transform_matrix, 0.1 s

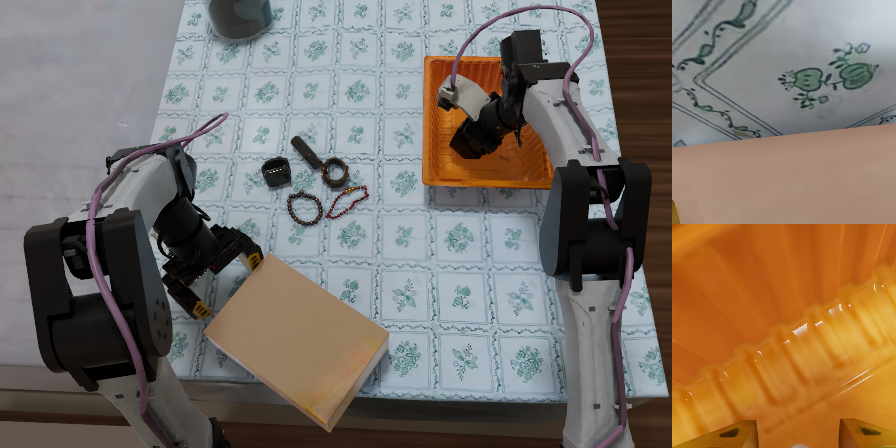R 571 -116 16, 26 42 -87, 86 -50 2, 30. L 262 246 56, -26 -29 -92, 76 -65 -1, 80. Camera -29 20 842, 46 8 -89, 6 -100 -6
right matrix: 0.427 0.865 0.264 0.571 0.755 -0.502 0.422 -0.116 0.497 0.020 -0.867 0.016; gripper: 0.030
left matrix: 0.601 0.756 -0.260 0.262 0.700 -0.655 -0.285 0.246 -0.386 -0.010 -0.922 0.056; gripper: 0.080

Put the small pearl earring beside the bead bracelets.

right matrix: 0.445 0.861 0.247 0.568 0.757 -0.509 0.410 -0.119 0.479 0.005 -0.878 0.008
left matrix: 0.615 0.750 -0.243 0.271 0.699 -0.661 -0.273 0.237 -0.365 -0.002 -0.931 0.050
